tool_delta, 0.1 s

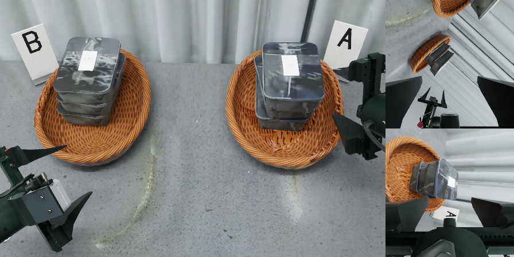R 229 476 463, -33 42 84, -10 -91 41, 80. L -205 510 338, 62 22 75, -39 -74 54, 83. Camera 699, -2 77 64, 100 3 0

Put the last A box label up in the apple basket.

R500495489499497502501 L500500500500500500501
